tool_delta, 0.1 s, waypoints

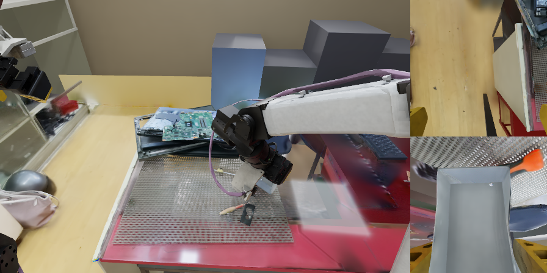R 168 416 413, 44 78 44, -69 -2 72, 59. L -396 219 428, 5 90 43, 100 -1 -9, 94. Camera 525, 0 61 79, 100 0 0

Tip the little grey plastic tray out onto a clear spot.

R474463506514562535497
